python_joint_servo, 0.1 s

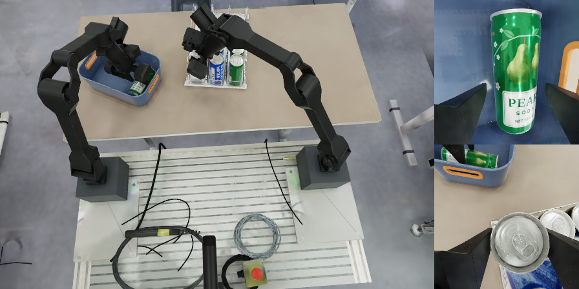R joints 49 134 132 -53 -6 -21, 368 46 152, 29 50 -82, 94 -33 13, 48. L joints -15 115 87 -63 16 12, 349 269 53, -8 -27 -96, -44 -85 28, 66. Camera -251 4 929, 35 -2 -94, -6 -100 0
right.servo_j([0.859, 2.337, 2.301, -0.929, -0.112, -0.375])
right.gripper.move(0.048)
left.servo_j([-0.255, 2.002, 1.521, -1.093, 0.284, 0.218])
left.gripper.move(0.066)

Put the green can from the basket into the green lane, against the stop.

right.servo_j([0.868, 2.371, 2.312, -0.929, -0.088, -0.369])
right.gripper.move(0.004)
left.servo_j([-0.262, 2.011, 1.495, -1.056, 0.285, 0.211])
